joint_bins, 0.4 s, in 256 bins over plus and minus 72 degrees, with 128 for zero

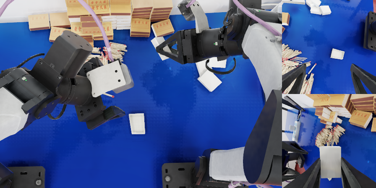R joints -7 89 53 -50 -50 -24, 278 -135 137, 14 75 -64, 37 -64 -67, 31. L joints -40 71 37 -22 29 22, 172 -20 124, 6 -68 -73, -95 -26 17, 79. Camera -2 0 852, 24 -10 -97, -3 -99 10

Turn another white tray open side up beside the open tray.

138 107 102 187 104 204 72 159 123 110 183 165 107 227
